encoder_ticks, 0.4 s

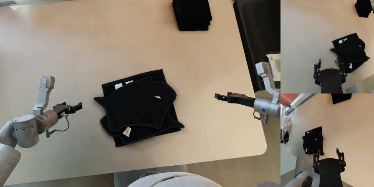R joints 53 103 -79 -118 114 31 5, 354 -295 194, 46 49 -74, 12 -86 -49, 71. L joints -38 90 61 -117 -106 34 13, 383 314 156, 47 -27 -84, -16 -96 22, 66. Camera 170 56 1032, 26 -3 -97, -10 -100 0
2654,3219,1147,700,3345,2397,2106,71,1616,3075,2740,719,845,2435,2199,66

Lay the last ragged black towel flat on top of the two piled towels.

2654,3219,1147,700,3345,2397,2106,70,1627,3039,2753,699,975,2449,2123,61
